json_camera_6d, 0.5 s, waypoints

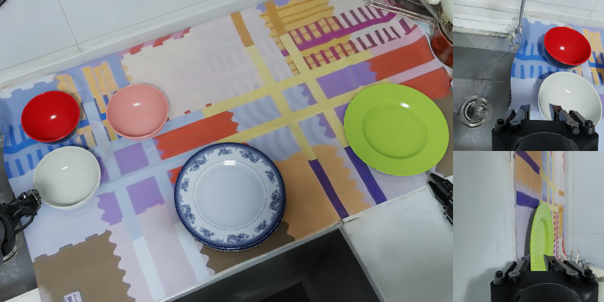R 420 61 1035, -37 -62 69, -14 -69 -71, 25. L -375 87 969, -6 -19 98, 90 -43 -3, 34. Camera 1004, 0 -43 -90
{"right": {"position": [0.420, 0.061, 1.035], "rotation": [-0.916, 0.363, -0.169, -0.144, -0.693, -0.707], "gripper": 0.025}, "left": {"position": [-0.375, 0.087, 0.969], "rotation": [-0.426, -0.882, -0.200, 0.902, -0.430, -0.027], "gripper": 0.034}}

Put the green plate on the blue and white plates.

{"right": {"position": [0.428, 0.062, 1.036], "rotation": [-0.923, 0.349, -0.162, -0.139, -0.695, -0.706], "gripper": 0.025}, "left": {"position": [-0.375, 0.087, 0.969], "rotation": [-0.426, -0.882, -0.200, 0.903, -0.430, -0.026], "gripper": 0.034}}
